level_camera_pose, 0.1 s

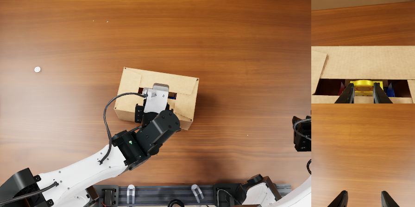R 409 705 174, -3 64 77, 100 1 3, 35. L 8 734 255, 13 47 88, 99 2 -15, 21. Camera 896, 0 95 30, 100 0 0
R602676293497564577600501503035 L502684314513547588599502485021

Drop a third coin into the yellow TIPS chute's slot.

R602676293497564576600501502036 L503683315513545588599501485016
